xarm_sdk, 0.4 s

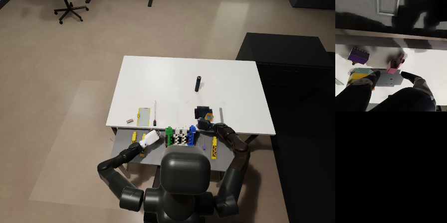R 586 -179 31, 57 2 -82, -7 100 -2, 36, tips -10 82 174, -11 136 187, -17 88 124, -37 96 123, -56 103 119. L 495 163 39, 87 -7 -48, 13 -92 36, 34, tips -10 93 166, -12 152 169, 6 108 114, 22 106 114, 43 109 112. Camera -90 49 1281, 53 3 -85, 6 -100 1
right.set_servo_cartesian([585.6, -178.9, 31.4, -178.5, 34.9, -175.4])
right.set_gripper_position(299)
right.move_thumb(-9.7, 82.0, 174.0)
right.move_index(-10.5, 135.7, 186.7)
right.move_middle(-16.8, 88.4, 124.3)
right.move_ring(-36.7, 96.4, 123.3)
right.move_little(-56.1, 102.9, 119.4)
left.set_servo_cartesian([494.9, 163.3, 38.6, 142.9, -52.8, 39.0])
left.set_gripper_position(287)
left.move_thumb(-10.4, 92.6, 165.7)
left.move_index(-12.0, 151.7, 169.0)
left.move_middle(6.1, 108.5, 113.8)
left.move_ring(22.4, 106.3, 113.7)
left.move_little(42.8, 108.7, 112.5)

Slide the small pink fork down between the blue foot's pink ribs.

right.set_servo_cartesian([585.4, -179.3, 30.8, -178.7, 34.6, -175.8])
right.set_gripper_position(283)
right.move_thumb(-9.7, 82.0, 174.1)
right.move_index(-10.5, 135.8, 186.8)
left.set_servo_cartesian([524.3, 174.6, 26.8, 165.4, -65.4, 16.6])
left.set_gripper_position(337)
left.move_index(-12.0, 150.9, 168.9)
